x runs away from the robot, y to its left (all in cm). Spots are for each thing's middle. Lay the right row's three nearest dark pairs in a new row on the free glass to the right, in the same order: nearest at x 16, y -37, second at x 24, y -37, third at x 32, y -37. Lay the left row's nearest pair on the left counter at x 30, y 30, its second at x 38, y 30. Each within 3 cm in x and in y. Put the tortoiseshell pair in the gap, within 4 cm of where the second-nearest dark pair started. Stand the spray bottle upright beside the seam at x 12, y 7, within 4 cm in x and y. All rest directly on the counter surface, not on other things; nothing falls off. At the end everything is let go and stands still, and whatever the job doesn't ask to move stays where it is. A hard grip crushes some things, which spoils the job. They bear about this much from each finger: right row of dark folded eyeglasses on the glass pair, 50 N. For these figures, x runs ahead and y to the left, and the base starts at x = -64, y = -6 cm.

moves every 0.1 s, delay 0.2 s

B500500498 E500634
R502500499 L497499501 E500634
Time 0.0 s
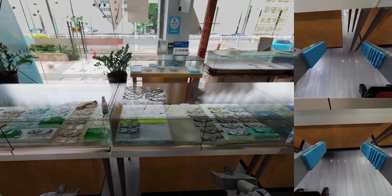C527 R599673373502567574600498498074e604634254 L407688356498567574600503501075e404637235 E500535

R502501499 L498499501 E500587
E500523
hold
L498499500
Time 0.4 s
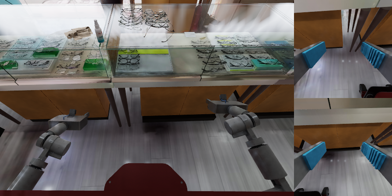C553 R598663372503567574600498498074e602624252 L406678356498567574600503500075e403627235 E500555

R501493500e500493500 L499493500e499493499
R501486500e500486500 L499486500e500486500
R500483500e501482500 L499482500e500482500
R500482500e500482500 L500482500e500482500
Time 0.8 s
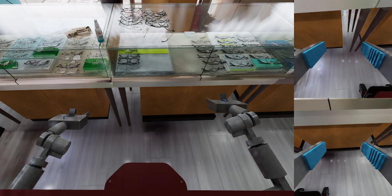C553 R598661372503567574600498498074e602622252 L406676356498567574600503500075e403625235 E500555

R500482500e500483500 L500482500e500482500
R500482500e500483500 L500482500e500483500
R500482500e500482500 L499482500e500482500
R501483500e500482500 L499482500e500482500
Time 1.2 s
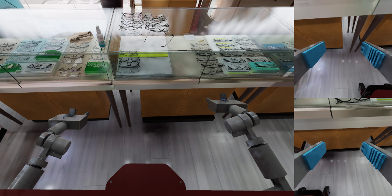C554 R601664368503567574600499497074e605626249 L409679353498567574600503499075e405629233 E500555

R500483500e500482500 L500482500e500482500
R500482500e501482500 L500482500e500483500
R501482500e501483500 L500482500e500483500
R500483500e500483500 L500482500e500482500
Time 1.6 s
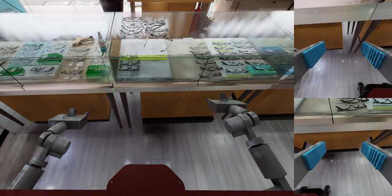C553 R598663373503567574600499497074e601624254 L406678359498567574600503499075e401627238 E500555

R500483500e500482499 L500482500e500482500
R500482500e500482499 L500482500e500482500
R501482500e500482500 L500482500e500482500
R501483500e500483499 L499482500e500482500
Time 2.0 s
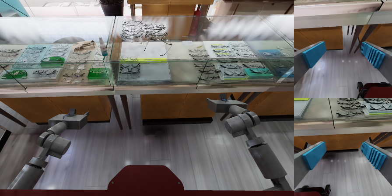C555 R594666366504567574600499496074e597627247 L401681353499567574600503499075e397630232 E500555

R500483499e500483500 L499482500e500483500
R500482500e500483500 L501482500e500482500
R500482500e500482500 L500482500e500482500
R500482500e501482500 L500482500e500482500
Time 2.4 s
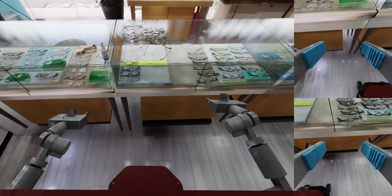C554 R600662368503567574600499498074e605623249 L408676352498567574600503500075e405626231 E500555

R500483500e501482500 L500482500e500482500
R501483500e500482500 L500482500e500482500
R501482500e500483500 L500482500e500482500
R500482500e500483500 L500482500e500483500
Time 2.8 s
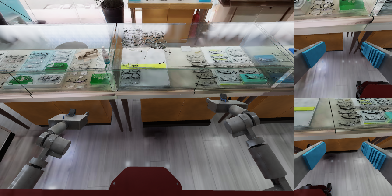C554 R598661365504567574600499496074e600622246 L406676352499567574600503498075e400625232 E500555

R500483500e500483500 L500482500e500482500
R501483500e500482500 L500482501e500482500
R501482500e500482500 L500482501e500482500
R500482500e500482500 L500482500e500482500
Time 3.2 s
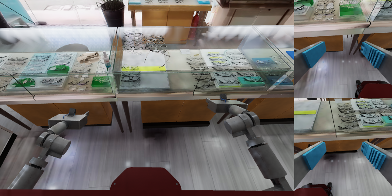C554 R597660365504567574600499496074e600622246 L405675352499567574600503499075e400625231 E500555

R500482499e500482500 L500482500e500482500
R500483499e501483499 L500482500e500483500
R500483500e501483500 L500482500e500483500
R501482500e500482500 L500482500e500482500
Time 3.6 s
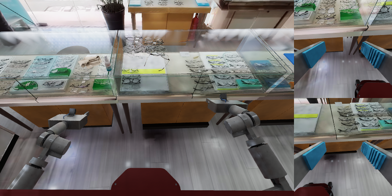C553 R596662366504567574600499496074e599623247 L404677353499567574600503499075e399626232 E500555

R501482500e500482500 L499482500e500482500
R500482500e500482500 L500482500e500482500
R500483500e500482500 L500482500e500482500
R500483500e500482500 L500482500e500482500
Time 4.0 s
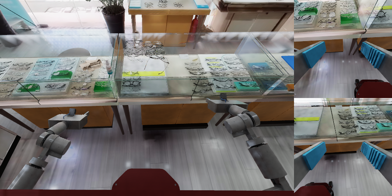C554 R599660366503567574600499497074e603622247 L407675351498567574600503500075e403625230 E500555

R500482500e500483500 L500483500e500483500
R501482500e500483500 L500483500e500483500
R501483500e500482500 L500482500e500482500
R500482500e500482500 L500482500e500482500
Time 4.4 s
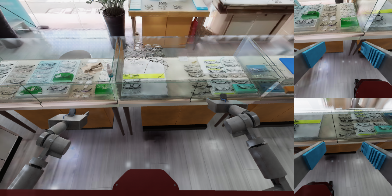C554 R599662368503567574600498497074e603623248 L407677353498567574600503500075e403626232 E500555

R500483500e501482500 L500482500e500482500
R500484500e501483500 L499483500e500483500
R500490500e500490500 L500490500e500490500
R501496500e500497500 L501496500e500497500
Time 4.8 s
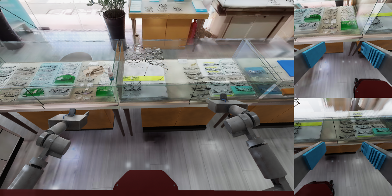C554 R601662366504567574600499496074e604625246 L409677352499567574600503499075e404628231 E500555

Re500500500 Le500499500
Re500500499 Le500499500
Re500500499 Le500499500
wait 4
R491496496498506504462 L506494497498495497461
R482493492495512508462 L513488494496489494461
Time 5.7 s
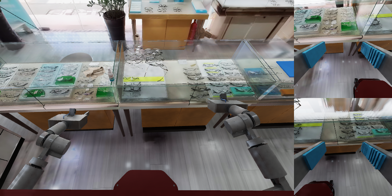C554 R599664365504567574600498496074e599625246 L407679352499567574600503499075e404628231 E500555

R478492491493516510485 L517486493494485492484
R479491491493519512500e476495517 L517485493493482491500
R480491492493519512500e480493519 L516485493493481491500
R482492493493519511500 L515486493493481491500e521495522
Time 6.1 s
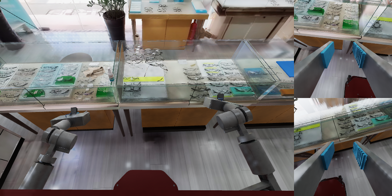C554 R590662360509575565595513471038e590624251 L413673348491574567598493521038e416628235 E500555

R482492493493519512500 L514486494493481490500e511495524
R483493493492519512500 L513487495493482491500
R484493494492519512500e490487523 L513488495493482491500
R484492494493519513500e496487523 L513488495493482490500e513489527
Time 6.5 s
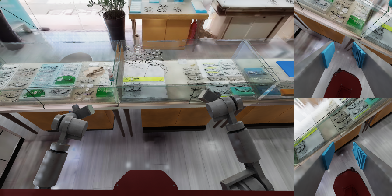C554 R583659357513584552579523443038e581621259 L419668346485583554586484549037e427626244 E500555

R486493494493519512500 L513488495493481490500e506490528
R486493494493519512500 L512488495492482491500
R484493494493519512500 L512487495493482491500
R484493494492519512500e500486520 L512488495493481491500e500488526
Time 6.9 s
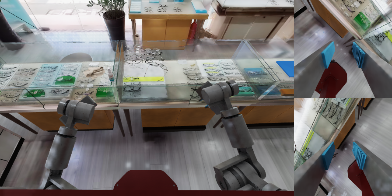C554 R577656354510592539553528420038e577615268 L424663343484591539565480573037e434621255 E500555

R484492494492519512500e505487519 L513488495493482491500e496488527
R486493494493518512500 L512487496493483491500
R484493493493518512500 L513487495493482490500
R483492493492519512500 L514487495493481490500e497486522
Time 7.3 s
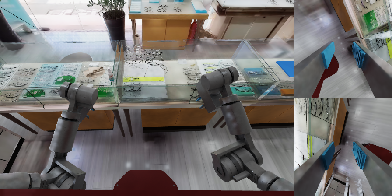C554 R571653351502597526521525405038e575609276 L429658340487596524538482591037e436615266 E500555

R482492493493519512500e503490511 L514487495493482491500e495487521
R482492493493519512500e506493509 L514486494493482491500
R482492492492519512500 L516485493493482490500
R479490492493519513500 L518484493493482490500
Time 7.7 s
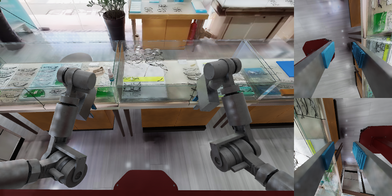C554 R562650348490598515488514402038e573605280 L435653337496599511507489599037e436609274 E500555

R478490492494516511500 L517484493494485492500
R479491492495513509500e502499501 L516485494495489494500
R489495495497507504500e507501501 L508492497497495497500
R499499498 L502498500
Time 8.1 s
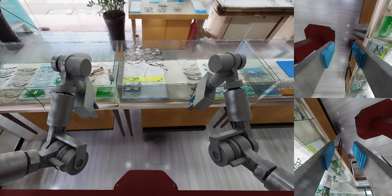C554 R553646345476597511461500408038e571603281 L443647334507600502483499598037e437605279 E500555

hold
hold
hold
B505500499
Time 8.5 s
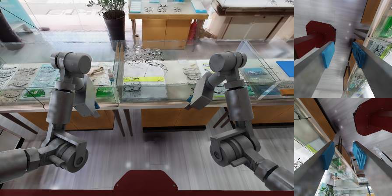C554 R553645344476597510460500408038e572603282 L443646334508600501482500598037e437604281 E500555

B510499498
B515499497
B517499497
B518498497
B518498497
B518498497
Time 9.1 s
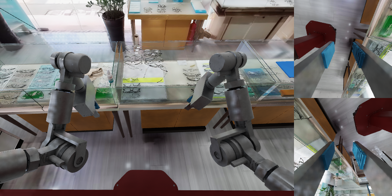C554 R552645348476597510461500408038e572603286 L443646337508600502481500598037e437604283 E500555

B518498497
B518498497
B517498497
B517498496
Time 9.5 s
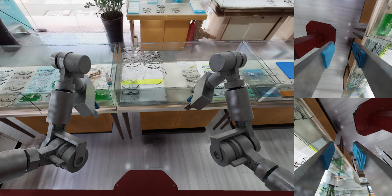C554 R550645347476597510460500408038e570603284 L441646337508600501482500598037e434604283 E500555

B517498496
B518498497
B518498497
B518498497
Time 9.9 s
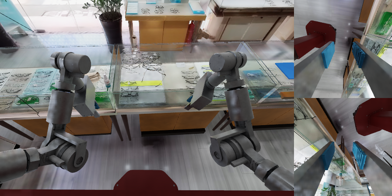C555 R552647344476597510461500408038e573605281 L443648333508600502481500598037e437605278 E500555

B518498497
B517498496
B517498496
B517498497
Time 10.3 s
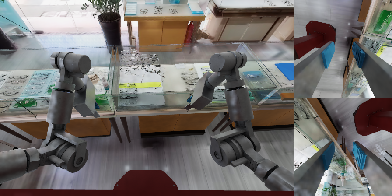C555 R550647348476597509463500407038e572605286 L441647335508600502479500598037e436605280 E500555

B518498497
B518498497
B518498496
B518498496
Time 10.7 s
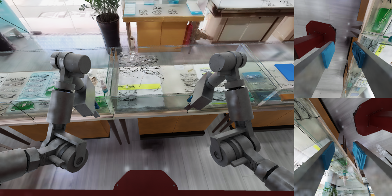C554 R550646347476597510460500408038e570604285 L441647337508600501482500598037e435605283 E500555

B518498497
B518498497
B517498497
B517498496
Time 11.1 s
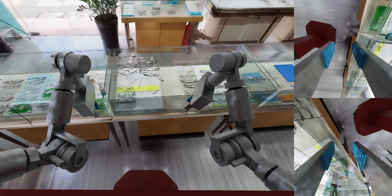C554 R557643347476597510460500408038e577601284 L447644337508600501482500598037e441601282 E500555

B517498496
B518498497
B518498497
B518498497
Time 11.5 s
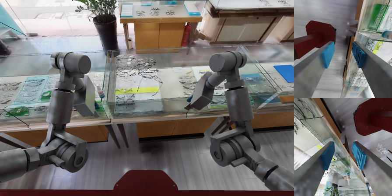C554 R555645347476597510461500408038e575602284 L445645336508600501481500598037e439603282 E500555

B518498497
B517498497
B517498496
B517498496
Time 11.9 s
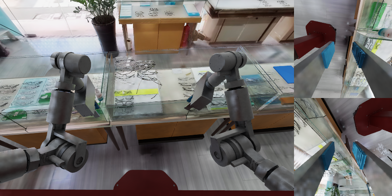C554 R550645345476597510461500408038e570603283 L440646334508600502481500598037e434603280 E500555

B518498496
B518498497
B518498497
B518498497
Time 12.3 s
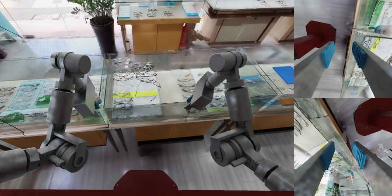C554 R553644346476597510461500408038e573602283 L444645335508600501481500598037e438603281 E500555

B518498497
B518498497
B517498496
B517498496
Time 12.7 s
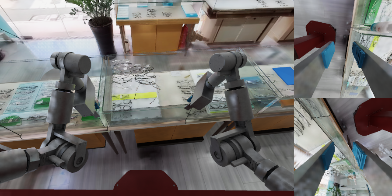C554 R550648344476597510460500408038e570606281 L441649334508600501482500598037e434606279 E500555

B517498497
B518498497
B518498497
B518498497
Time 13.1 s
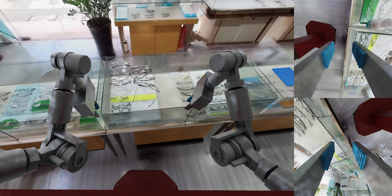C554 R552645344476597510461500408038e572603281 L442646333508600502481500598037e436604278 E500555

B518498496
B518498496
B518498497
B517497497
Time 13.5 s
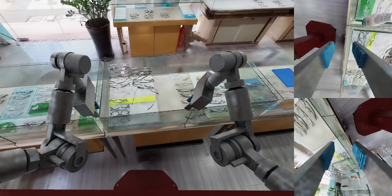C554 R549641345476597510460500408038e569599283 L440642335508600501482500598037e433600281 E500555

B517497497
B517498497
B518498496
B518498496
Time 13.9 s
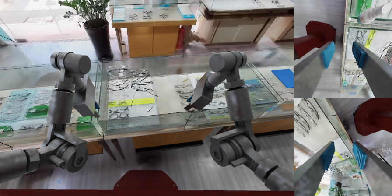C553 R552644349476597510460500408038e571602286 L442645339508600501482500598037e436603284 E500555

B518498496
B518498497
B518498497
B518498497
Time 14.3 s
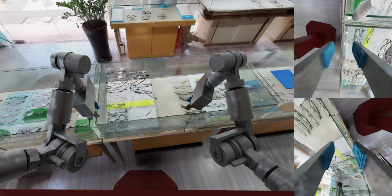C554 R553643352476597510461500408038e573601290 L444644341508600501481500598037e437601287 E500555

B517498497
B517498497
B517498496
B518498496
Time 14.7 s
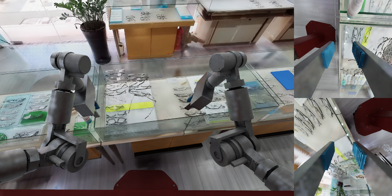C554 R550646347476597510461500408038e570604285 L441647336508600502481500598037e435604282 E500555

B518498497
B518498497
B518498497
B518498497
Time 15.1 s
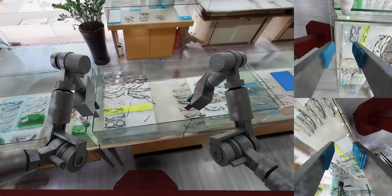C554 R556644348476597510461500408038e576602286 L446645338508600501481500598037e440602283 E500555

B518498496
B517498496
B517498497
B517498497
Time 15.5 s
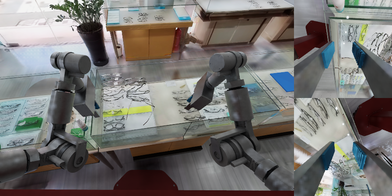C554 R552646347476597510460500408038e572604284 L442647336508600501481500598037e436604282 E500555

B518498497
B518498497
B518498496
B518498496
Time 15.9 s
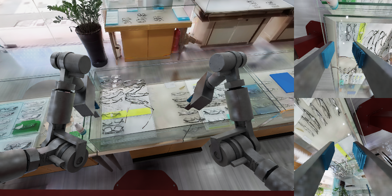C553 R556647350476597509463500407038e577605288 L447648337508600502479500598037e442606283 E500555

B518498496
B518498497
B517498497
B517498497
